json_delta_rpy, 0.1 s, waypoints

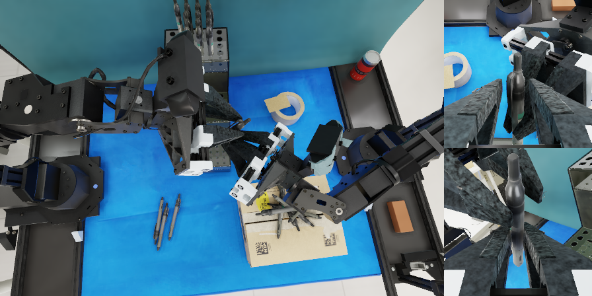R -9 -4 389, 66 75 4, 71 -61 -37, 8. L -8 -19 428, -1 -86 -50, -100 2 -1, 21. Camera -146 18 779, 29 -3 -96, -11 -99 0

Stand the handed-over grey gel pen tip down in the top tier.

{"right": {"position": {"x": 1.9, "y": -0.6, "z": 0.9}, "rotation": {"roll": 0.1, "pitch": 0.1, "yaw": -0.2}, "grip": 0.00}, "left": {"position": {"x": -1.7, "y": 13.6, "z": 6.4}, "rotation": {"roll": -0.2, "pitch": 0.1, "yaw": -0.4}, "grip": 0.41}}
